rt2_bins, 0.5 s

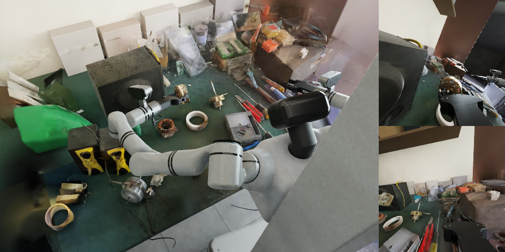R 428 -293 158, 90 31 -30, 29 -95 -10, 35. L 480 205 184, 48 -84 -26, -74 -54 39, 60. Camera -313 430 1015, 59 -20 -78, -32 -95 0

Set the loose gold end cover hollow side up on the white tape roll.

0 135 184 125 179 176 133 150 128 128 128 128 128 128 175
